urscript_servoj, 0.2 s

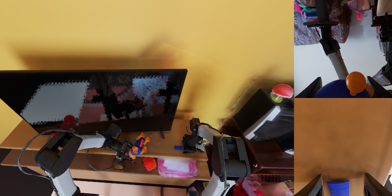R joints 0 107 63 -48 -13 93, 310 -272 15, -2 23 -97, -100 6 4, 46. L joints -23 104 46 -11 77 -106, 215 38 101, -31 -92 -22, 94 -34 9, 51. Camera -57 -34 836, 70 3 -71, 6 -100 2
servoj([-0.0021, 1.8703, 1.1072, -0.8324, -0.2320, 1.6260]) # right
rq_move(135) # right
servoj([-0.4099, 1.8202, 0.8064, -0.1894, 1.3379, -1.8585]) # left
rq_move(122) # left

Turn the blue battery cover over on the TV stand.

servoj([0.1026, 1.8320, 1.1593, -0.8834, -0.1312, 1.7484]) # right
rq_move(132) # right
rq_move(219) # left
